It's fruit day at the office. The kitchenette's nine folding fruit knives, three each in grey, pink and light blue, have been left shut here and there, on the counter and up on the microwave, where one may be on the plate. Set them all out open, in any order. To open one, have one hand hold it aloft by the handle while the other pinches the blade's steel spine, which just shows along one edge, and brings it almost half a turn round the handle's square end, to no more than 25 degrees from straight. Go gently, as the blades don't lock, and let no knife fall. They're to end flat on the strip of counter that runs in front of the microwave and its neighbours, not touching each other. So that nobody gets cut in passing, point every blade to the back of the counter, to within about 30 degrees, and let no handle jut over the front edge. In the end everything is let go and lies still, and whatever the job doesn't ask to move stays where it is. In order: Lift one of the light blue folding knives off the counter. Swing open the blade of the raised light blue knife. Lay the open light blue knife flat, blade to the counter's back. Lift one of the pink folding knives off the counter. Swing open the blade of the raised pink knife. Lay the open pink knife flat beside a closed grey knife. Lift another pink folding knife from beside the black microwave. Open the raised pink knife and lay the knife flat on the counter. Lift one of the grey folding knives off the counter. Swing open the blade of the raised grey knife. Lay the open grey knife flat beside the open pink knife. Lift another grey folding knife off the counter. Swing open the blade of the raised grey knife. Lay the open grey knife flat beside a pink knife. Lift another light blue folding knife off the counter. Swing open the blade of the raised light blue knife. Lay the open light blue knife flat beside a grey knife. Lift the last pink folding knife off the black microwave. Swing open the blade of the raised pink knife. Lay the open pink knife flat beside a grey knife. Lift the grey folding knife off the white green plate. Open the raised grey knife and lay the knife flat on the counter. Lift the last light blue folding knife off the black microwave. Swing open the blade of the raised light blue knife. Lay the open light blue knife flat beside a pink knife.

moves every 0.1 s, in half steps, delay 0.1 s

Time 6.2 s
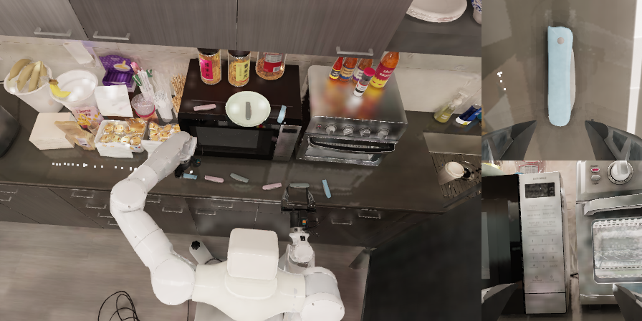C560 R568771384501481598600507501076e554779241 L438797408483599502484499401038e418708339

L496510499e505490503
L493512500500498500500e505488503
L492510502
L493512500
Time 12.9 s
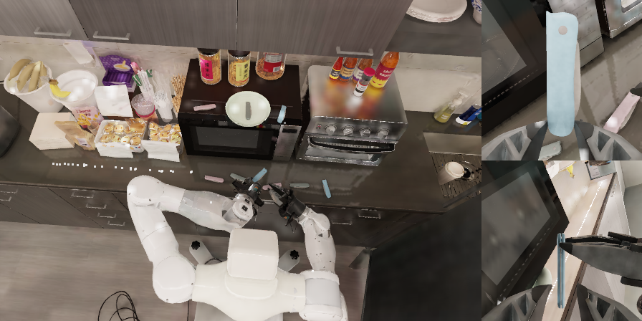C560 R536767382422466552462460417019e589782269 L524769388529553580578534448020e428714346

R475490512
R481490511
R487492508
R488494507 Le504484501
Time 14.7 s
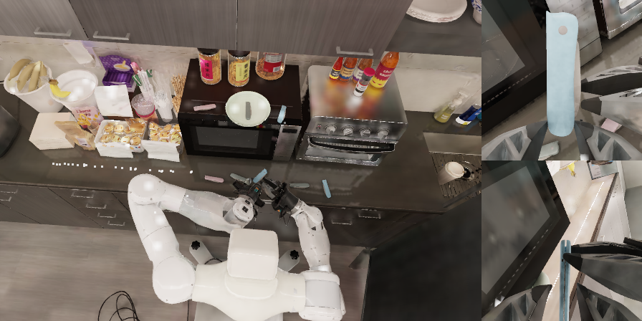C560 R529763388422466552461462416019e588783275 L524769387530553580579534448020e429712346

R496498502
R492498504
R493498503
hold
hold
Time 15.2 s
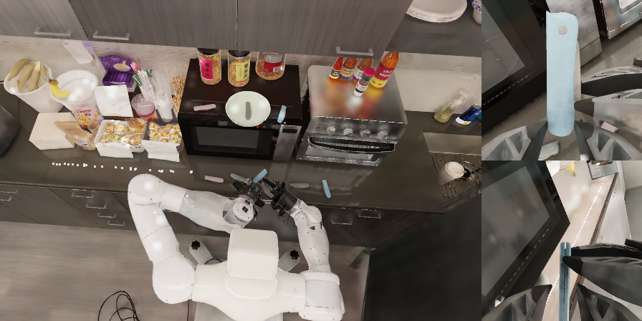C560 R528763388422466552461461416019e587783275 L524769387530553580579534448020e429712346

hold
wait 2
R500500500500500500480
R500500500500500500480
R502500501500500500493
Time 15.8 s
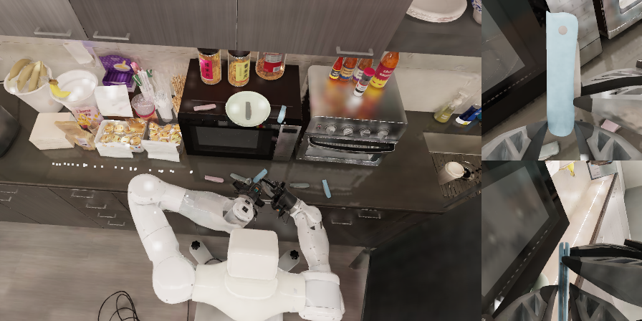C560 R527763388422466552462462416008e587783275 L524769387529553580579534448020e429712346

R502500501500500500493
R502500501500500500493
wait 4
R503502499498500499514
R507502497498500499507
R507500497
R502500497
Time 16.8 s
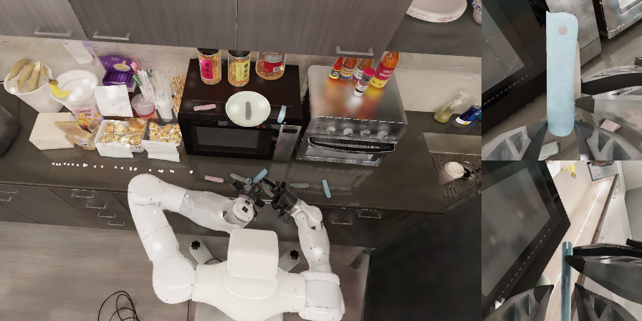C560 R528763388421466552461461416015e588783275 L524769387530553580578534448020e429712346

R499500497502500501485
R499500497502500501485
R503502499500500500494
R503502499500500500494
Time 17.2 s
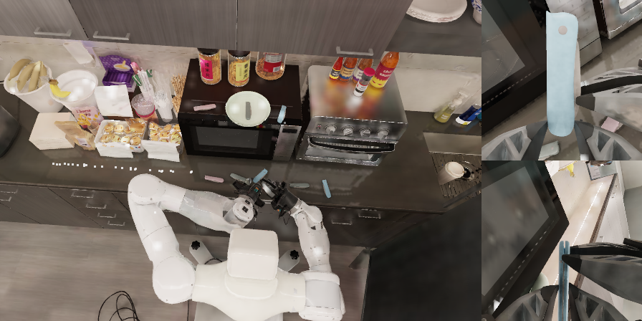C560 R528763388421466551462462416007e588783275 L524768387530553580579534448020e429712346

R503502499500500500494
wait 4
R503502499500500500514
R504502498500500500513
R504502498500500500509
hold
R498498496
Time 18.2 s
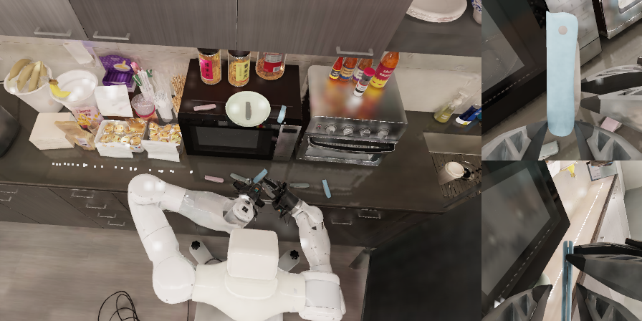C560 R529764388421466552461462416018e588783275 L524769387530553580578534448020e429712346

R497498498
R497496498
R498496496
R498496496
R497496498
R497498498
R497498498
R497496498
R497496498
R497496498
R497496498
R497496498
R497496498
R497496498
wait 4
R497498501
R493498503
R495498504
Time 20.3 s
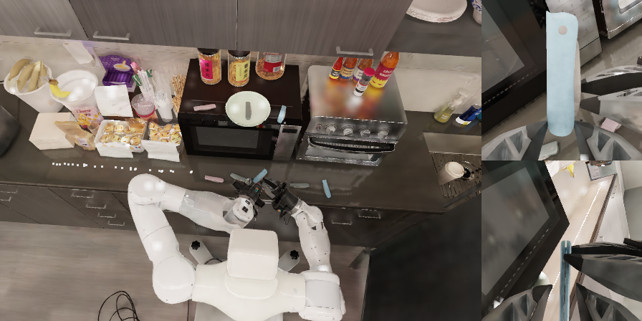C560 R529764388421466551462462416018e588783275 L524769387530553580578534448020e429712346

hold
hold
hold
R500502500498502499481
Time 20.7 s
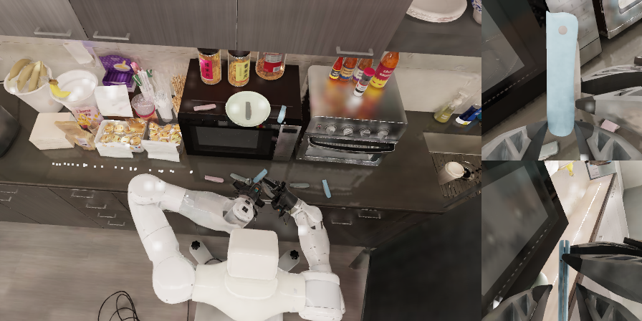C560 R528763388421465551462462416018e588783276 L524769387530553580578534448020e429712346

R500502500498502499481
R500502500500500500493
R502502501500500500493
R502502501500500500493
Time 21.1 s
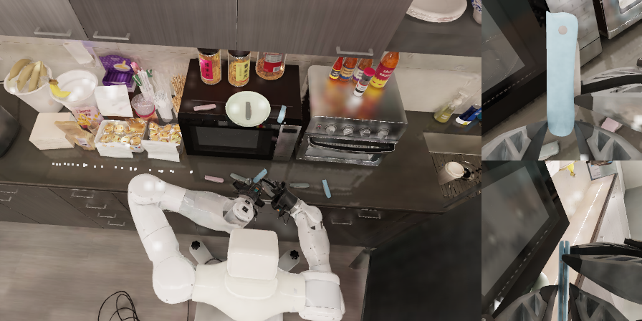C560 R528763388421466552462462416007e588783275 L524769387529553580579534448020e429712346

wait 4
R503502499500500500514
R504504498500500500507
R504502498
hold
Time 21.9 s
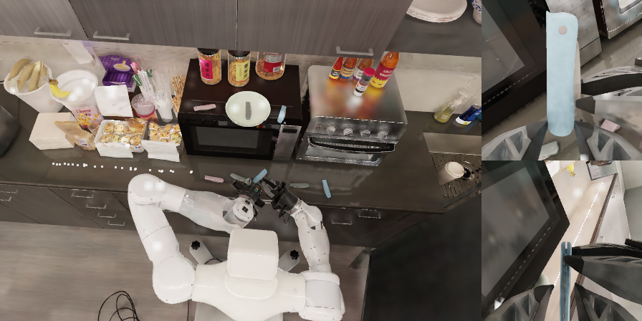C560 R528763388421466552462461416015e588783275 L524769387530553580578534448020e429712346

R501500498500500500485
R501500498500500500485
R502500501500502500494
R502500501500502500494
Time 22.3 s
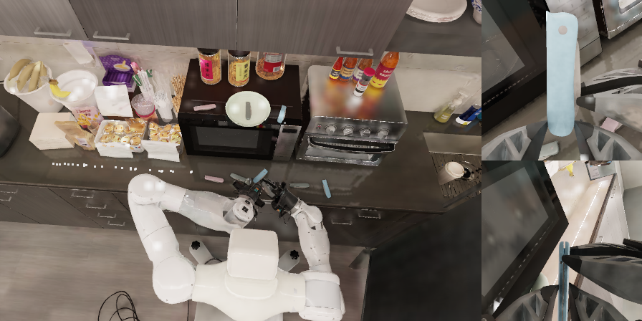C560 R528763388421466551462462416007e588783275 L524769387530553580578534448020e429712346

R502500501500500500494
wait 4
R503502499500500500514
R506502499500500500513
R504500498500502500509
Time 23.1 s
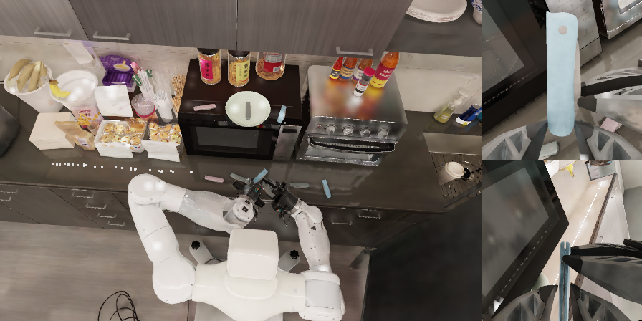C560 R528764388421466551462462416009e588783275 L524769387530553580578534448020e429712346

hold
hold
hold
hold
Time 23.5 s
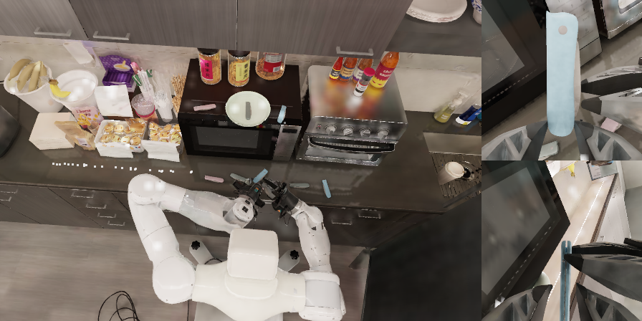C560 R529764388422466552461461416018e588783275 L524769387530553580578534448020e429712346

hold
hold
R496500502
R492498504
R493498503
R496498502
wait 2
R497500501498498499481
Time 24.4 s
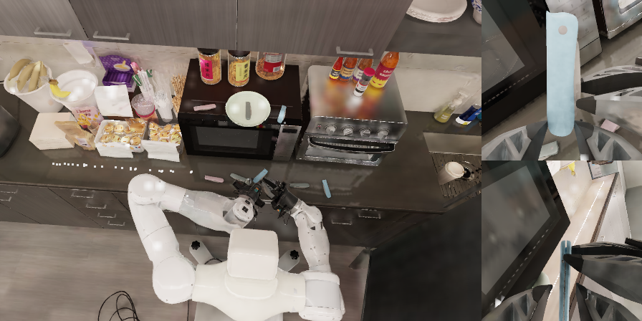C560 R528763388422465552461462416018e588783275 L524769387530553580578534448020e429712346

R497500501498498499481
R500500500500500500493
R502500501500500500493
R502500501500500500493
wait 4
R503502499500500500514
R504502498500500500506
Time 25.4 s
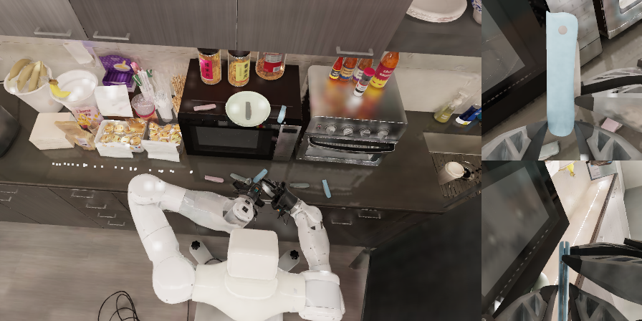C560 R528763388421466552462461416009e588783275 L524769387530553580579534448020e429712346

hold
hold
R499500497500500500486
R499500497500500500487
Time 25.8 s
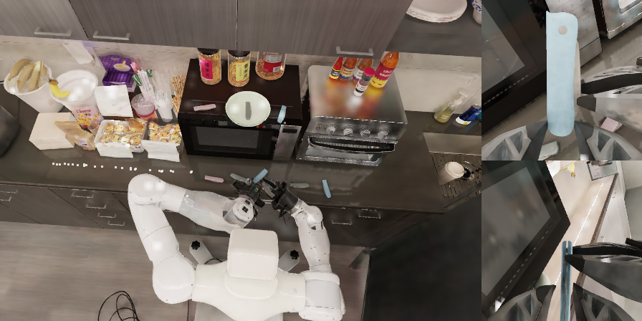C560 R528763388421466552462461416010e588783275 L524769387530553580578534448020e429712346

R500502500500500500494
R502502501500500500494
R502502501500500500494
R499500502500500500495
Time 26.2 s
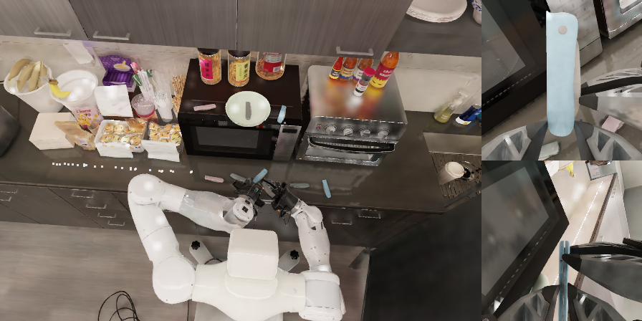C560 R528763388421466551462461416005e588783275 L524768387529553580579534448020e429712346

hold
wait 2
R502500501501500498518
R503502499500500500518
R501500498500500500512
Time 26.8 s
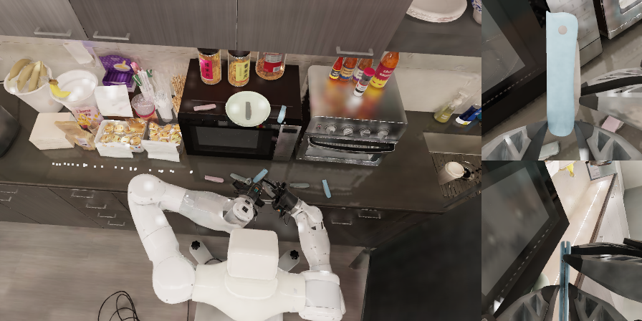C560 R528764388421466551462461416012e588783275 L524769387530553580579534448020e429712346

hold
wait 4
R504494501
R506488502
R504492501
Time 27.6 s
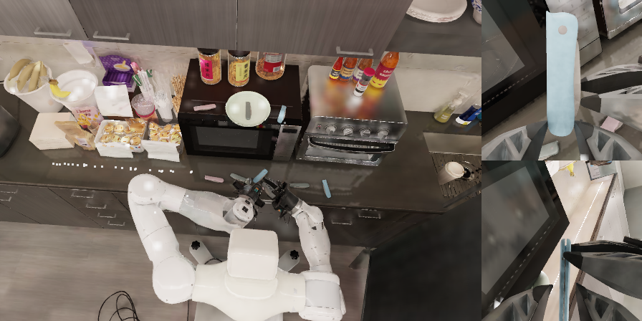C560 R529763388421466551462461416018e588783275 L524769387530553580578534448020e429712346

R502496501
R501498503500500500482
R501498503500500500482
R501498503500500500494
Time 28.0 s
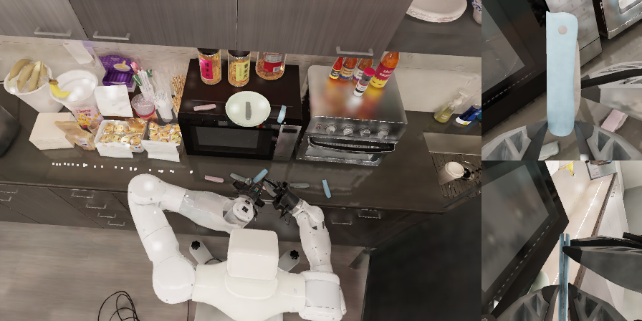C560 R529762388421466551462462416006e589782275 L524769387530553580578534448020e429712346

R501500503
R502500501
R500500500
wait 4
R502500501498502499514
R503502499500502500513
R500500500500500500509
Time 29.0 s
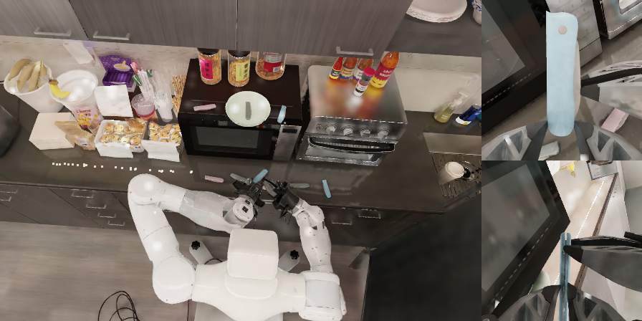C560 R530762388422466552461461416009e589782275 L524768387530553580579534448020e429712346

R496500502
R496500502
R496498499
R496500499500498500486
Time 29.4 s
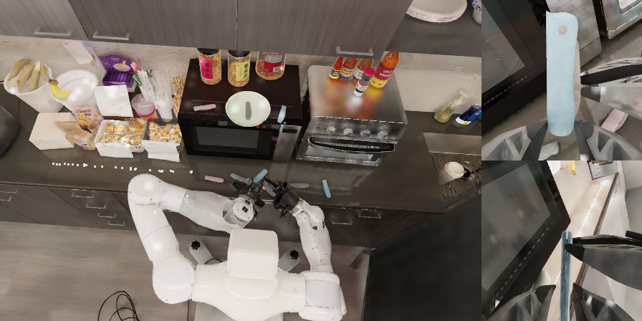C560 R530762388422466552461461416013e589782275 L524768387530553580579534448020e429712346

R496500499500498500486
hold
hold
hold
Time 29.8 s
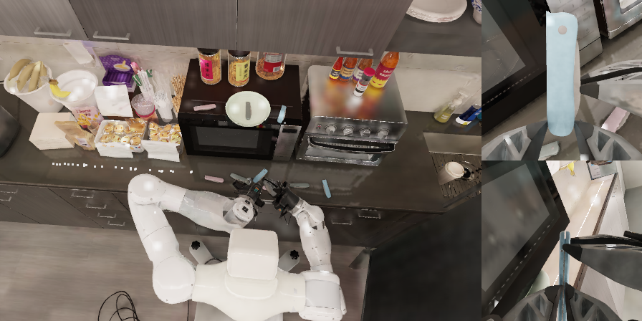C560 R529762388421466552462462416001e589782275 L524768388529553580579534448020e429712346

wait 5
L501500498500500500514
L501500498500500500506
hold
hold
hold
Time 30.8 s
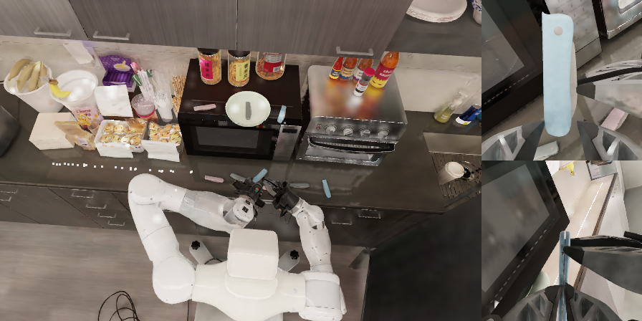C560 R529762388421466552462461416001e589782275 L524769387530553580578534448026e429712346

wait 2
L501500503514504490500
L501502503527510482500
L494512498527512482500
L496508499528512480500
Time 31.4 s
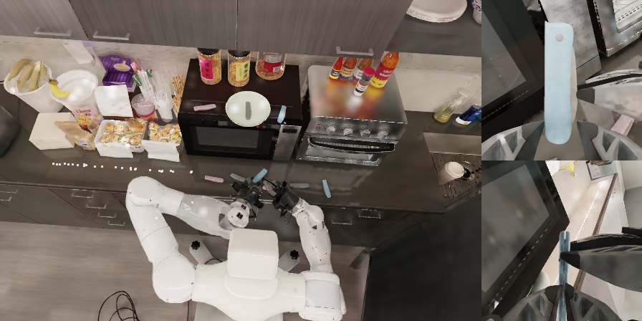C560 R529762388421466551462461416001e589782275 L525768388538538584579534449026e427716345

L497508501528512480500
L497512501528512480500
L497510501514506490500e486532488
L496512499e491516492
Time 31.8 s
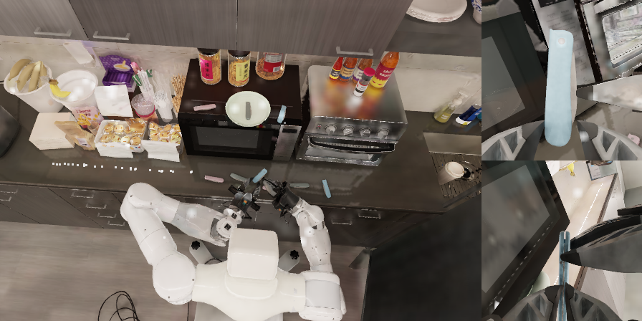C560 R529762388421466552462461416001e589782275 L525768388549515586580532449026e423722342

hold
hold
hold
L500500500500500500518
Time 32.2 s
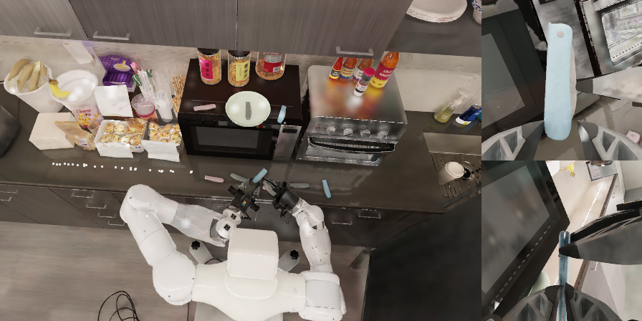C560 R529762388421466552462461416001e589782275 L525769388549515586580532449026e422724341

L500500500500500500518
L499500502500500500510
hold
hold
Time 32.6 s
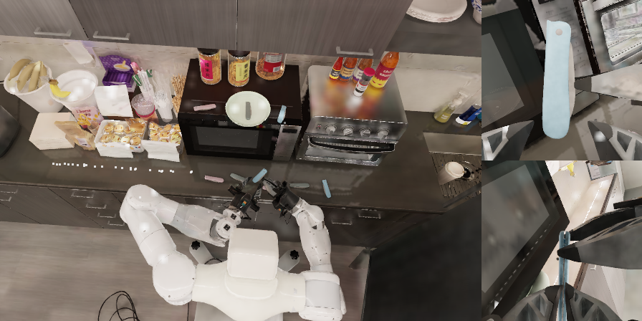C560 R529762388421466551462461416001e589782276 L525769388549515586580532449043e422724341

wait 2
R503502499497498493499 L499500502505504511500
R506502499496496488499 L499498502510508521500
R509500497491490477499 L497498501512510522500
R512500496487486469499 L498500499510510521500
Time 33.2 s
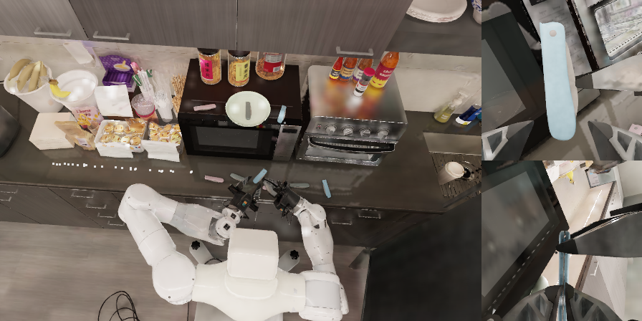C560 R529763388418473550462461416001e592781276 L525769388551516585574542447043e421722341

R517494497489486466499 L498502499506506513500
R514494497488486468499
R514494497486486467499
R512494496487486465499
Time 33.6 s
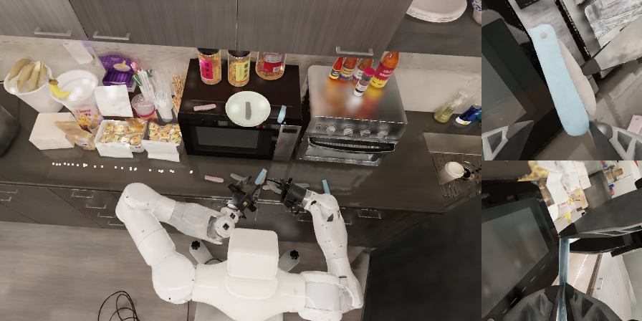C560 R532762387409498542462461416001e603774282 L524769388553517583569549446043e420719340

R511494498489486466499 L490492508500500500484
R511492498488486468499 L480484515500500500484
R513492499486486467499 L487486513500500500492
R513492499486486467499e543430555 L499492504e492504494
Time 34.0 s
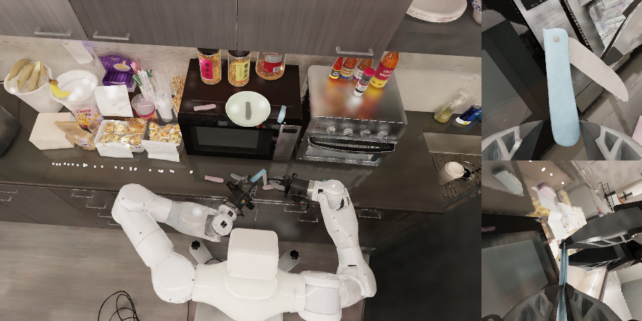C560 R534761386408524531462461416001e612765291 L522767390553517583569549446029e418717339

R510494499491488474499e536436543 L497492505506506513472e488492489
R509498501492492480499 L488488511514512526472
R507500500492492483499 L486484514516512530480
R507500500492492483499 L487482513516512530480
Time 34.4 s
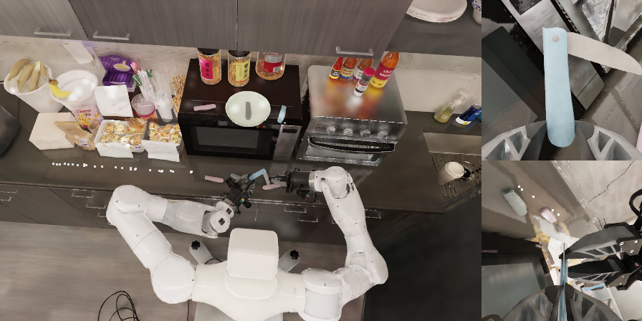C560 R536760386411540522462462416001e617755299 L521766391555519581560558445020e415715337

R506500499492494483499e515452527 L488480514513514531480
R506498499492494483499e515448527 L491478513513514531490
R506500499492492483499 L492478512516514530490
R506500499492492483499 L494478513516514530490e486474481
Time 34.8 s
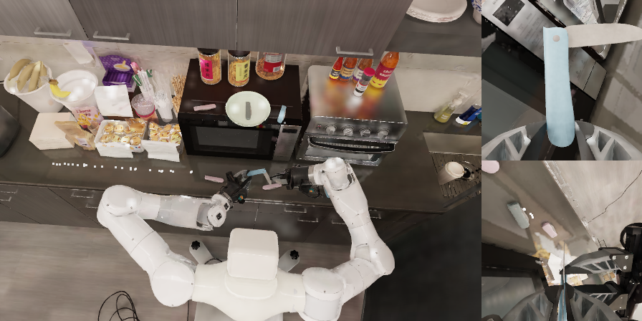C560 R537759386416553515462462416001e620745305 L518763394559525577536577447020e412705332

R504500501492494483499 L497476512516514530490e489474481
R503496502492494483499e503450528 L497472512517514528490
R503498502491492484499e503442528 L499472512516516530490
R507500500492492483499 L502474511516516530490
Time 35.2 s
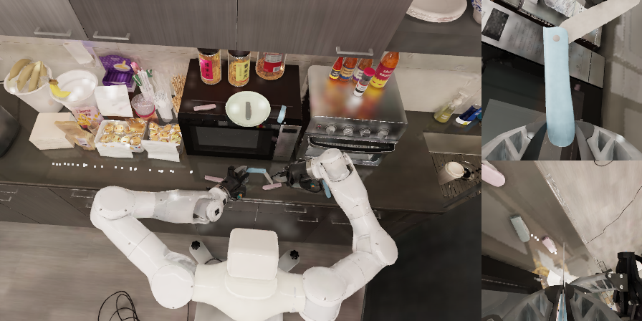C560 R538758386422563507462462416001e620737311 L517759396560531574511588454020e411699329

R506500502492494483499 L505474511516516530490
R504498501492494483499 L506474509516516530490
R504498501492494483499 L509472508516516530490
R504498501492494483499 L510472507516516530490
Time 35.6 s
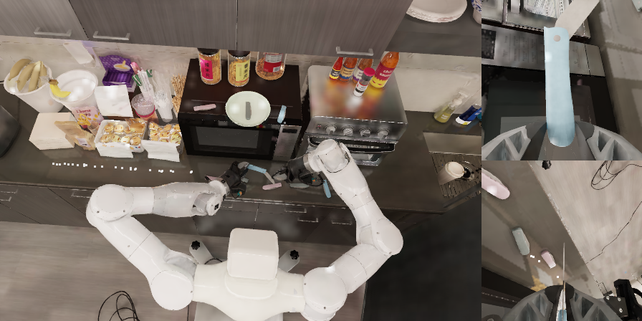C560 R539757386430571500462462416001e619725317 L516755398560538571485592463020e412690327

R503500502495496489499 L509480504510510517490e508482498
R503500502495496489499 L509482504509508516490e508486498
R502502501495496489499 L511482502509510518490
R502498504495496489499 L512478503512510518490
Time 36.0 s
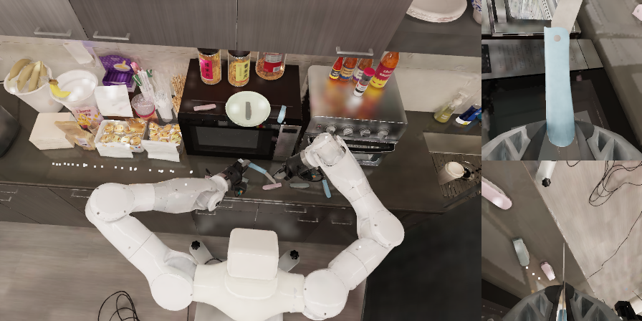C560 R540757386436577494462462416001e617717320 L517752399558543569468590471020e415684326

R503500499495496489499e487454513 L513482502510512517490
R502500501495496489499e485450512 L513480502511512519490
R503498502496496488499 L513482502511512519490
R502500501498498492499 L512486501507508512490
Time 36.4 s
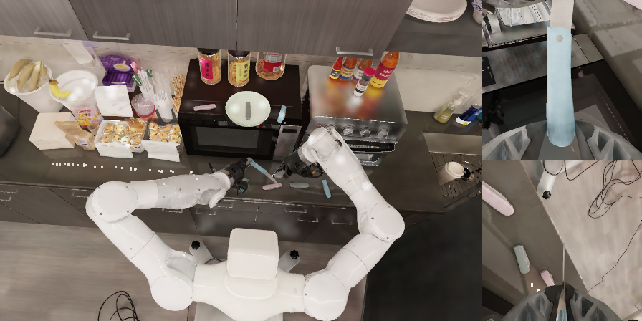C560 R540756386442581490462462416001e614709323 L518749400557546568454586480020e418679325

L508492498
Re497486501 L507496497
Re497488501 L507496497
L507496497
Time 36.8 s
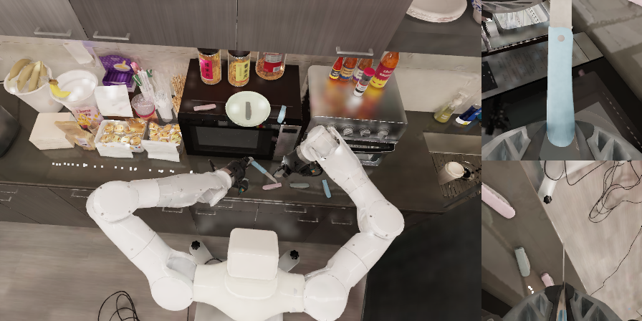C560 R540756386444582489462462416001e613707324 L518748400556547568450585483020e420677325

L507496497
L507496497
L506496499
L506496499
R500502500498500499517 L506496499
R500502500498500499517 L506496499
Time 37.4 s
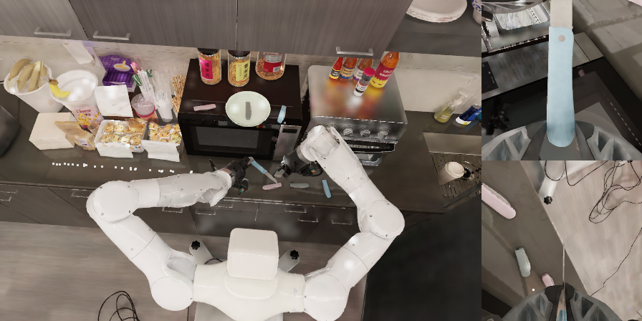C560 R540756386444582489462462416004e613706324 L519748400556547568450585483020e420676325

R502500501500500500511
hold
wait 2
R504498501
R504496501
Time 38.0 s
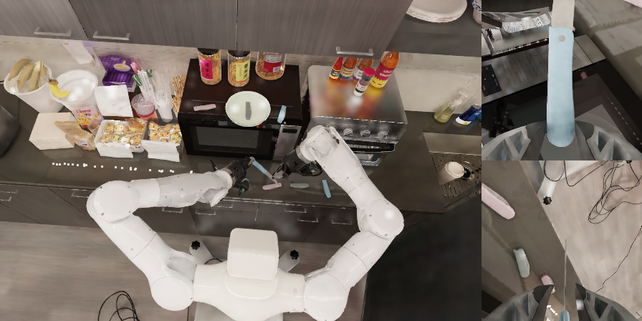C560 R540756386444582488462462416017e613705324 L520748400557546568450585484020e420676325

R518476505
R530458508e497450491
R528460509508498498521e501448484 L496502499493486493490
R523472506516496494521 L493504500486474488490
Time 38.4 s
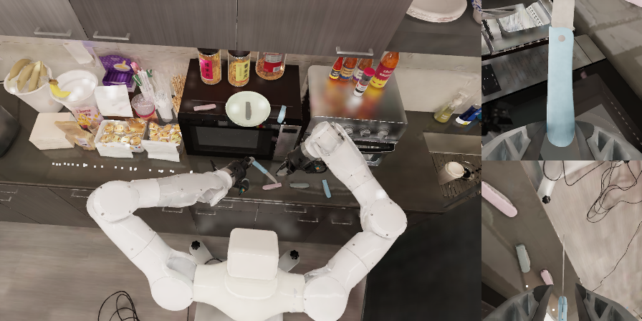C560 R544750387444582489463463415022e613701323 L519748400556547569451585481020e420677325

R516474501516494494511 L493506493483472486490
R516470501518492495500 L489508495484472484490
R516466498517492492500e504458476 L483512493482472483490
R516466498516492491500e500452476 L476514493482470483490
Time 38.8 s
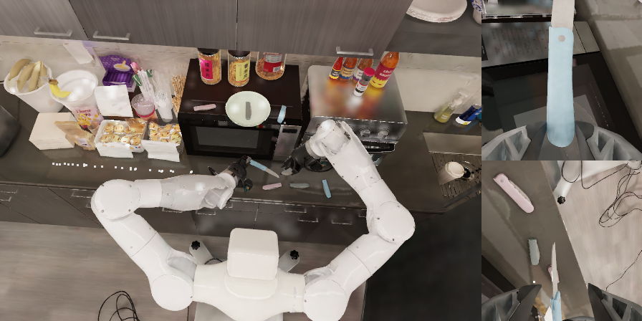C560 R547745387447585495465473410037e615696319 L516749401546549574464586464020e420679328

R516470498515492488500 L470514494484470484490
R513476499515492488500 L468518493484472484490
R510480499513492487500 L463520494484472484490
R508486498512492486500e491464484 L458524494482472483490
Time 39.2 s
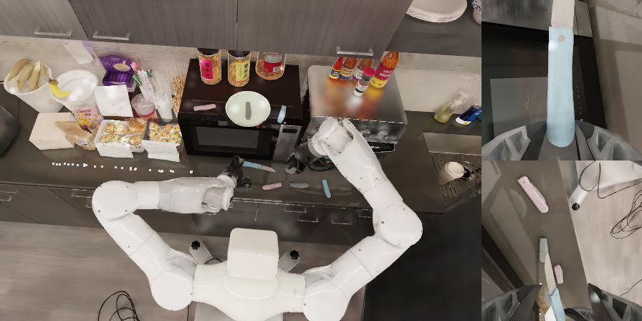C560 R550738388454589503470488405037e614688315 L508754400533555577487583446020e416686329

R501496498512490486500e487462487 L456524494482470483490e484516492
R503504499511492483500 L453526495483470486490e487508491
R497516501508492484500 L448528494483470486490
R493522503507492483500 L446532495484470484490
